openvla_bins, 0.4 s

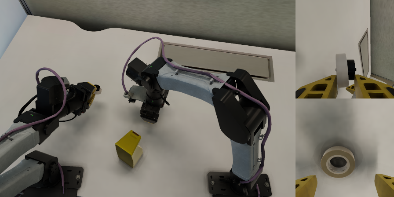R 23 40 825, -1 46 89, 33 -84 44, 68. L -192 -24 784, 47 -36 80, 29 -80 -53, 20. Camera 792, 0 -47 -88

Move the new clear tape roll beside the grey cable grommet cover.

128 134 135 128 128 128 184 128 128 128 128 128 128 43
